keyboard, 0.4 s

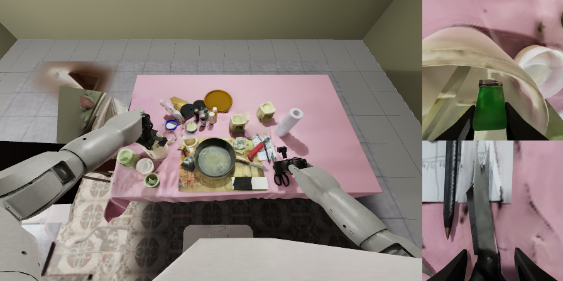R 384 915 316, -6 94 33, 99 0 17, 47. L -323 826 397, -9 98 -17, -32 -19 -93, 29. Base. Head 0 62. Camera 930, 1 89 46, 100 -1 0

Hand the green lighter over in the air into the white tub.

R> a9 w5 q1 L> d2 f5 w3 x29
